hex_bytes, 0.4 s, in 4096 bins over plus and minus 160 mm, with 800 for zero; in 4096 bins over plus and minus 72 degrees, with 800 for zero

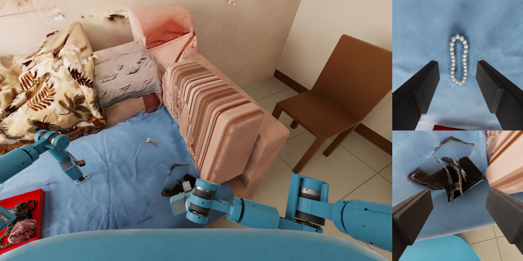R -21 748 334, -11 81 57, 94 -10 32, 59. L -567 841 461, 1 100 1, 68 0 -73, 42. Base. Camera 859, 1 74 68, 100 -1 0

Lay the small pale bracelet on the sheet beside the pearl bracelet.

8008008008008008003027F18109017FB7FD7FF6BA800800800
